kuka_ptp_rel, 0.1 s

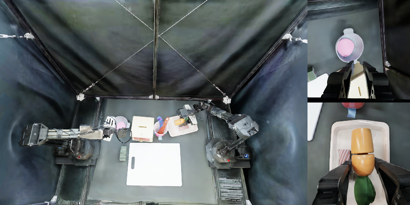R joints -60 4 39 47 50 -110, 215 -206 69, -19 53 -82, 95 31 -2, 38. L joints 7 -29 44 33 66 8, 141 259 187, 52 -10 -85, 82 -20 53, 17. Camera -213 6 1221, 45 0 -89, 2 -100 1

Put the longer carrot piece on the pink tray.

R: PTP_REL {A1 -0.02, A2 0.36, A3 -0.20, A4 0.22, A5 -0.33, A6 0.14}
R: GRIP(28.2)
L: PTP_REL {A1 0.03, A2 -0.10, A3 0.07, A4 -0.01, A5 0.01, A6 0.05}
L: GRIP(18.6)
